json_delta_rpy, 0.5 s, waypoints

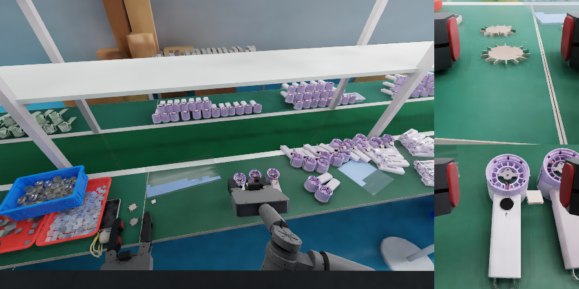R 656 -120 126, 79 7 -60, 8 -100 -1, 106. L 525 385 22, 97 23 -10, 22 -97 -5, 106. Base. Camera 132 1 847, 74 1 -68, 0 -100 0

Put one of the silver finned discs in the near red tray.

{"right": {"position": {"x": 0.2, "y": 0.0, "z": 0.1}}, "left": {"position": {"x": 1.0, "y": -1.5, "z": 0.0}, "rotation": {"roll": 0.0, "pitch": -0.1, "yaw": -0.1}}, "base": {"forward": -0.1, "left": 0.0, "turn_left": 0.0}}
